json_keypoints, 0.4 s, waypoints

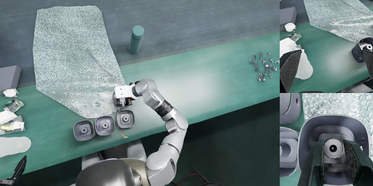R 286 -99 71, 4 57 -82, 100 -9 -2, 24. L 160 279 258, 75 -32 -58, -36 -93 6, 82. Camera 144 -33 847, 18 -20 -96, -27 -95 14
{"right": {"points": [281.7, -167.8, 168.8, 264.6, -97.0, 71.0, 308.2, -101.0, 70.2]}, "left": {"points": [70.5, 318.1, 326.9, 142.2, 231.6, 260.6, 178.6, 326.9, 254.4]}}

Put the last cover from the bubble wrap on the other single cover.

{"right": {"points": [229.6, -181.2, 193.9, 222.5, -108.6, 97.7, 249.3, -111.6, 97.1]}, "left": {"points": [70.5, 318.1, 326.9, 142.2, 231.7, 260.7, 178.6, 327.0, 254.5]}}
